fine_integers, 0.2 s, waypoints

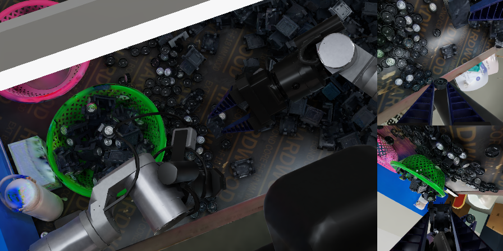R 359 -40 151, 5 87 -50, -82 -25 -51, 40. L 254 25 129, 8 -45 -89, -39 -84 38, 23. Camera 100 142 1211, 25 -11 -96, -41 -91 0
35903,-3972,15106,-18809,10165,5265,3977,25388,2503,12877,26429,-5152,2402,2319

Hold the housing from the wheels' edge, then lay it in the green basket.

35894,-4024,15162,-13552,18227,10121,1524,26732,201,13686,26167,-3450,2592,419
